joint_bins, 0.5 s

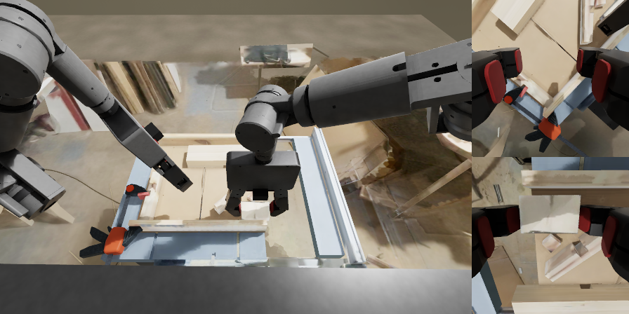R joints 1 111 140 56 116 -58 68, 468 -61 38, 0 0 -100, 0 100 0, 77. L joints -144 -88 138 -112 -51 123 -29, 520 192 189, 17 -19 -97, -77 -64 -1, 106. Torso joints 582. Base. Camera 137 0 740, 62 1 -78, 1 -100 0

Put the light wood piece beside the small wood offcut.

123 124 141 131 111 121 135 253 128 128 128 128 128 128 128 255 128 128 128 128
